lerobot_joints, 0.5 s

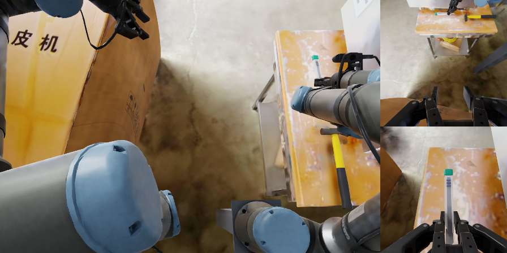R joints -112 -117 -126 0 101 -21, 506 -514 105, 50 1 -87, 3 -100 1, 20. L joints -75 -94 -95 -88 62 107, 536 107 382, 0 -50 -87, -100 0 0, 52. Camera 66 -5 970, 30 -1 -95, -2 -100 1
{"right_j1.pos": -111.6, "right_j2.pos": -117.2, "right_j3.pos": -126.3, "right_j4.pos": -0.2, "right_j5.pos": 101.3, "right_j6.pos": -21.1, "right_grip.pos": 23, "left_j1.pos": -74.6, "left_j2.pos": -94.3, "left_j3.pos": -95.5, "left_j4.pos": -87.7, "left_j5.pos": 62.4, "left_j6.pos": 107.0, "left_grip.pos": 59}

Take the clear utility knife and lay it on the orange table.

{"right_j1.pos": -111.3, "right_j2.pos": -122.1, "right_j3.pos": -126.6, "right_j4.pos": 5.2, "right_j5.pos": 100.5, "right_j6.pos": -19.5, "right_grip.pos": 0, "left_j1.pos": -74.6, "left_j2.pos": -94.3, "left_j3.pos": -95.5, "left_j4.pos": -87.7, "left_j5.pos": 62.4, "left_j6.pos": 107.0, "left_grip.pos": 59}
